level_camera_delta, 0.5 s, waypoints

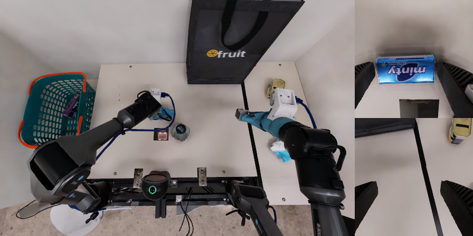R 288 491 169, 10 84 54, 99 -1 -16, 93. L -98 648 215, -1 98 19, 100 2 -5, 93. Camera 812, 0 95 30, 100 0 0

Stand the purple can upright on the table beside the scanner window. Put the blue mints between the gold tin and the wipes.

R500500500500500500501 L494454503500500500501
